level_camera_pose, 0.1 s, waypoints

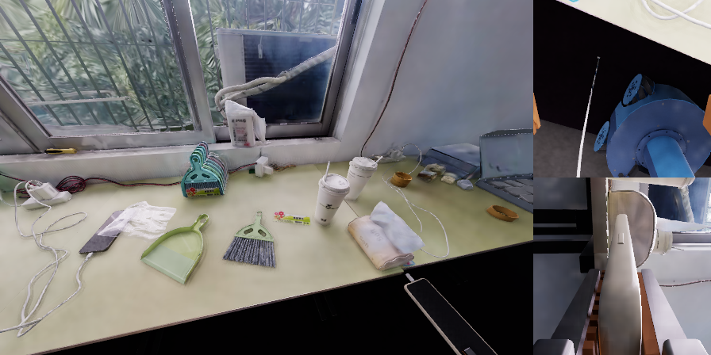R 398 453 28, -27 -7 96, 1 -100 -7, 10. L -493 282 -6, 3 100 9, 85 -7 52, 68. Base. Camera 458, 0 59 81, 100 -1 0
R599613257473493596501400493010 L377571249503600509585493552068 B500500500

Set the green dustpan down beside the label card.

R593614254476493597501400493000
